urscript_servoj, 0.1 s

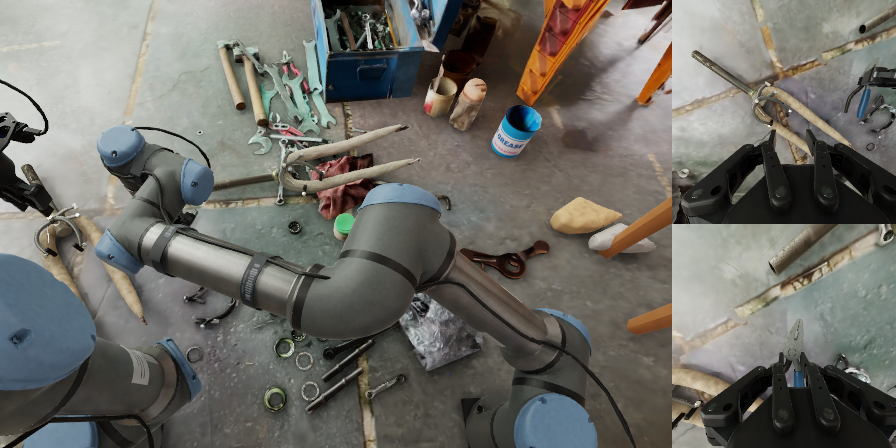R joints -23 -147 -43 -80 90 88, 455 334 39, 0 -1 -100, -38 -93 1, 27. L joints -51 -87 -111 -72 90 54, 427 570 181, -1 0 -100, -26 -97 1, 48. Camera 12 -6 880, 47 -4 -88, -2 -100 4
servoj([-0.4076, -2.5676, -0.7537, -1.3953, 1.5723, 1.5345]) # right
rq_move(177) # right
servoj([-0.8822, -1.5101, -1.9398, -1.2643, 1.5746, 0.9389]) # left
rq_move(114) # left

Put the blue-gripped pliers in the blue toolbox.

servoj([-0.4082, -2.5550, -0.7343, -1.4206, 1.5724, 1.5338]) # right
rq_move(255) # right
